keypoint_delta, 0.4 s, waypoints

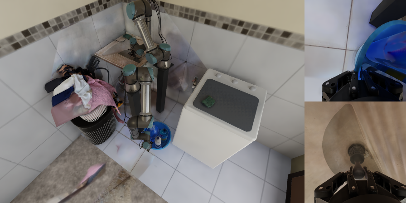R -224 1080 1572, -7 88 46, -89 16 -43, 41. L -20 1805 647, 16 94 30, 41 -34 85, 9. Camera 1001, 0 79 61, 100 0 0

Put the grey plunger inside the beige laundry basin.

R500500500535494517465506483 L500500499496503494503497508
